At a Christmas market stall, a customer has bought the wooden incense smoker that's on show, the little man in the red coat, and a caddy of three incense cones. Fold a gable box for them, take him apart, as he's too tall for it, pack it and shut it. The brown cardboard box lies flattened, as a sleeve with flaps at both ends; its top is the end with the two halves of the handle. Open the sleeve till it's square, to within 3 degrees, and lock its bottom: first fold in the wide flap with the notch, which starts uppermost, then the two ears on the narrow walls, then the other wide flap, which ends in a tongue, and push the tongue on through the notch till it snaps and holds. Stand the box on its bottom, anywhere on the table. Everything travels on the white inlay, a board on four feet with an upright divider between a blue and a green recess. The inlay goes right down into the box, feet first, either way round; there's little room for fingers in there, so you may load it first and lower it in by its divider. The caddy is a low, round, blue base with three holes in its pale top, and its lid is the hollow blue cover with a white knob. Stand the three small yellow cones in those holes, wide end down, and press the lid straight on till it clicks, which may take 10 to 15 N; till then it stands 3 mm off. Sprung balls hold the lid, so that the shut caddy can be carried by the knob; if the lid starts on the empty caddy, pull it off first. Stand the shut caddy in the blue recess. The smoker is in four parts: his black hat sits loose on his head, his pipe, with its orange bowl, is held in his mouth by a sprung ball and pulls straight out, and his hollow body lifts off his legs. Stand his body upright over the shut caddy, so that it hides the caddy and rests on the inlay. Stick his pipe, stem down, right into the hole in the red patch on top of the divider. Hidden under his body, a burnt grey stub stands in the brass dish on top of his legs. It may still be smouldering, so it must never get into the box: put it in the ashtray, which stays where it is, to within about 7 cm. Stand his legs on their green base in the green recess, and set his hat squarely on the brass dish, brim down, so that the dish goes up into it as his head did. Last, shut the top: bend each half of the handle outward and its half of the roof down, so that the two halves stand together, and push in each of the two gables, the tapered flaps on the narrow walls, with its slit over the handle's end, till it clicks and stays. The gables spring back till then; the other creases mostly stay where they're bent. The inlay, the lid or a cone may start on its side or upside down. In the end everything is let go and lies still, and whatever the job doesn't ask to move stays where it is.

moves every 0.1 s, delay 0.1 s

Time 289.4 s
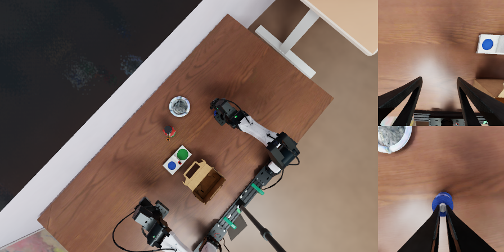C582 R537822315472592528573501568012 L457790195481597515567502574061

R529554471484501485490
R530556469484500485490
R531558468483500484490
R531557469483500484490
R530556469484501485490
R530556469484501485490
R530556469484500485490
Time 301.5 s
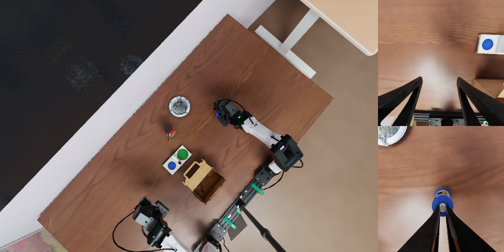C582 R542821313474593526573501568012 L457790195481597515567502574061

R502482497503501504490
R502482498503501503490
R501483498503501503490
R500484500503501503490
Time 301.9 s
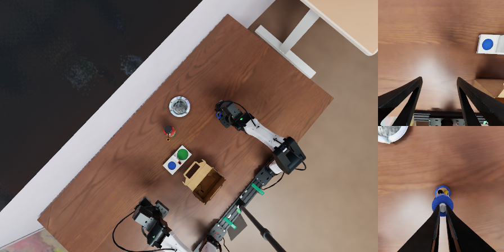C582 R544819311474593527573501568012 L457790195481597515567502574061

R499485501503501503490
R498485502503501503490
R498485502503501503490
R498485503503501503490
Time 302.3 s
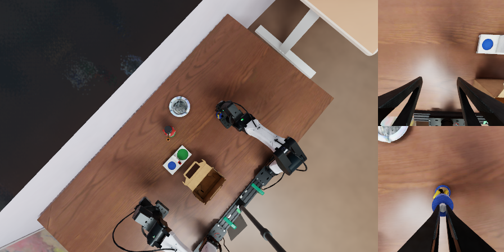C582 R544819311474593527573501568012 L457790195481597515567502574061

R497485503503501503490
R497487503503501503490
R498491502
R499495502
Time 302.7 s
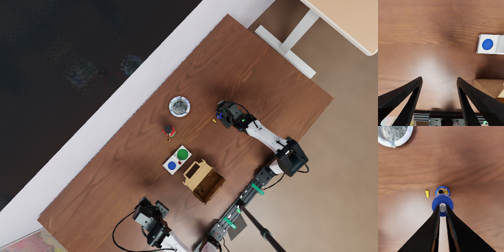C582 R544816311472592529573501568012 L457790195481597515567502574061

R499497501
hold
hold
hold
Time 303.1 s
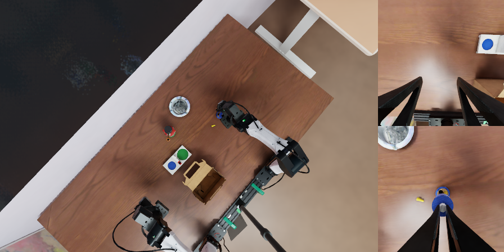C582 R544816311471591529574502567012 L457790195481597515567502574061

hold
hold
hold
hold
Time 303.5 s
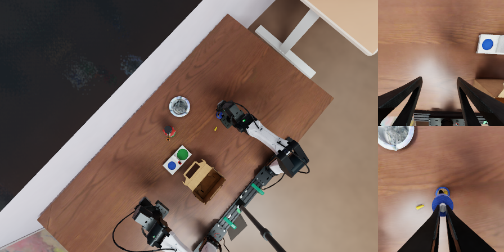C582 R544816311471591529574502567012 L457790195481597515567502574061

hold
hold
hold
hold
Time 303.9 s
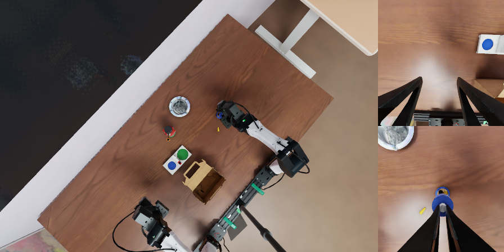C582 R544816311471591529574502567012 L457790195481597515567502574061

hold
hold
hold
hold
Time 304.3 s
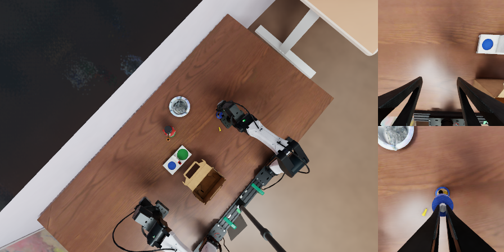C582 R544816311472591529574501567012 L457790195481597515567502574061

hold
hold
hold
hold
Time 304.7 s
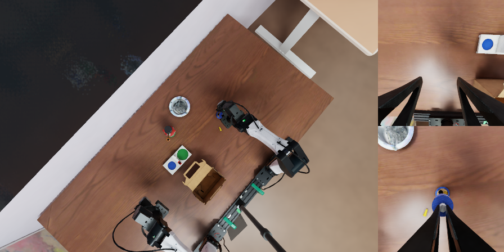C582 R544816311472591529574501567012 L457790195481597515567502574061

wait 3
R504501504500501500490
R508501507499503500490
R519503515498508499490
R529505521498513498490
R533509524497515498490
R530512522497514498490
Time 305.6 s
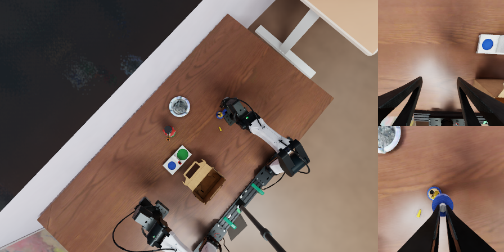C582 R550816316474591532580501561012 L457790195481597515567502574061

R522514516496510498490
R514520511496506498490
R509524509497503498490
R507524507497502499490
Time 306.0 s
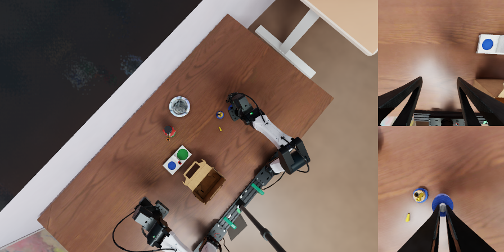C582 R556818321478592533585501552012 L457790195481597515567502574061

R508525503496501498490
R508524499496500498490
R507525496495499497490
R508527494495499497490
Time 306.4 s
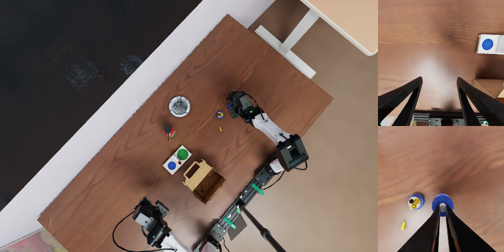C582 R557819325478591536586501550012 L457790195481597515567502574061

R508529493494499497490
R508529492494499497490
R507528491494499497490
R507525491494499497490
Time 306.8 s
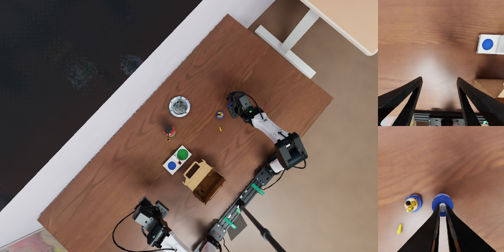C582 R557822325478591536586501550012 L457790195481597515567502574061

R507522491494499497490
R506520492495499497490
R506520492495499497490
R507520492495499497490
R507520491494499497490
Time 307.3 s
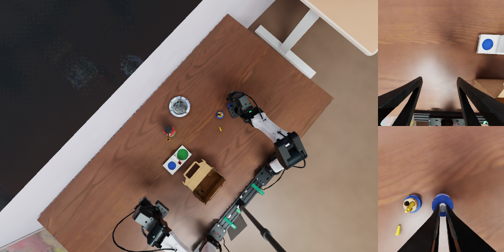C582 R557823325478591535586501550012 L457790195481597515567502574061

R506517492495499498490
R503509496
R501503498
R500502499
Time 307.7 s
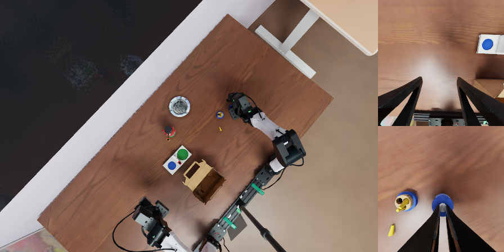C582 R559827324480593532586501551012 L457790195481597515567502574061

R500502499
R500502499
R500502499
R500502498
R500502499
R500502499
R500502499
R500502499
R500502499
R500502499500500500515
R500502499500500500515
R500501498499500500512
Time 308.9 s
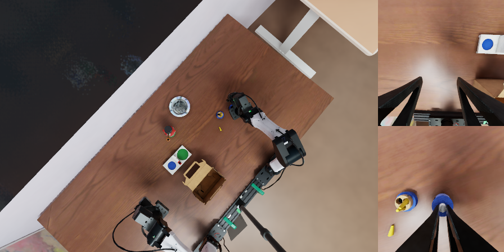C582 R559827324480592532586501551020 L457790195481597515567502574061

R499501497
R499501497
R499501497
R499495497500500500500
R500489497501500501500
R500480499503500502500
R499471499505500503500
R497471500504501502500
